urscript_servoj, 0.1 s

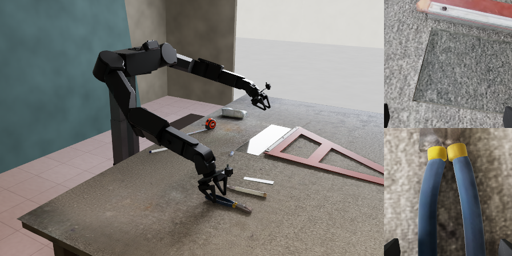R joints -59 19 50 -26 -53 -4 48, 676 -314 22, 45 -2 -89, -3 -100 0, 70. L joints 20 -69 -29 66 80 -9 -30, 473 598 119, 74 -1 -68, 11 -99 13, 86. Camera 1326 -1475 791, -52 78 -34, 83 56 0
servoj([-1.0239, 0.3244, 0.8752, -0.4601, -0.9175, -0.0690, 0.8392]) # right
rq_move(77) # right
servoj([0.3540, -1.2021, -0.5032, 1.1473, 1.3964, -0.1496, -0.5159]) # left
rq_move(36) # left

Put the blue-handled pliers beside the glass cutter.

servoj([-0.9623, 0.4398, 0.8589, -0.7759, -0.9277, -0.1906, 0.9569]) # right
rq_move(78) # right
rq_move(37) # left
